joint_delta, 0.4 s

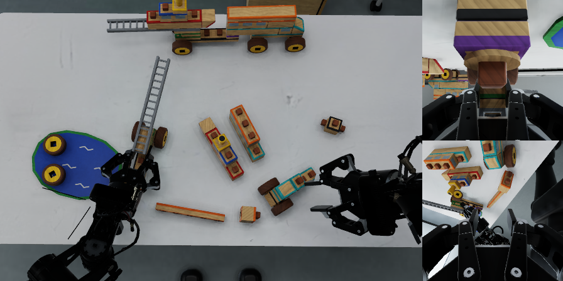R joints 134 -55 -73 113 -124 -23 27, 270 -172 217, 8 62 -78, -94 -22 -27, 46. L joints -6 25 -38 -93 137 6 28, 400 178 54, 89 -23 -39, 26 97 0, 32. Camera 166 21 1005, 26 0 -97, -1 -100 0

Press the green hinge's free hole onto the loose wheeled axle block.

R500500500500500500500501 L493494505518504515494468
